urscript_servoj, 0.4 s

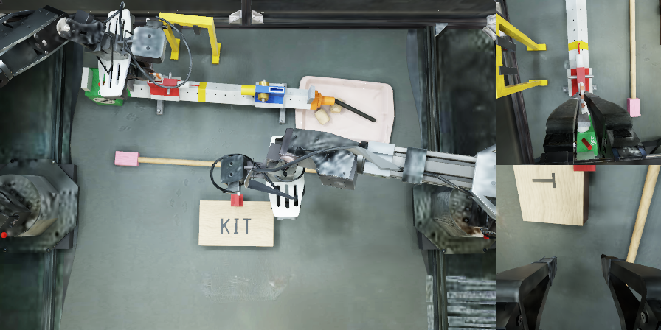R joints -13 13 7 16 73 -16, 24 -75 110, -27 -2 -96, 96 -1 -27, 42. L joints 53 -2 22 -24 58 66, 254 186 152, -4 -42 -91, -100 6 1, 3. Camera -1 4 897, 10 -1 -99, 0 -100 1
servoj([-0.2285, 0.2333, 0.1277, 0.2789, 1.2760, -0.2876]) # right
rq_move(75) # right
servoj([0.9215, -0.0422, 0.3876, -0.4220, 1.0141, 1.1515]) # left
rq_move(242) # left

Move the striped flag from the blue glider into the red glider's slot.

rq_move(73) # right
servoj([0.9215, -0.0296, 0.4020, -0.4261, 0.9952, 1.1633]) # left
rq_move(255) # left
